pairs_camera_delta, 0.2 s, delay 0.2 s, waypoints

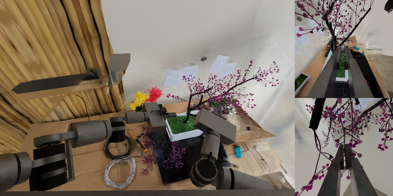R 316 36 618, 45 -66 60, -86 -49 11, 3. L 136 87 722, 93 -2 37, 27 70 -66, 6. Base. Camera 911, -1 -68 -73

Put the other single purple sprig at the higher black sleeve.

R: position x=+1 y=+2 z=+3 rotation rx=-0.2 ry=+0.0 rz=+0.0 grip=-3 | L: position x=+0 y=+0 z=+0 rotation rx=-0.1 ry=+0.3 rz=-0.3 | base forward=+0 left=+0 turn_left=-0.1
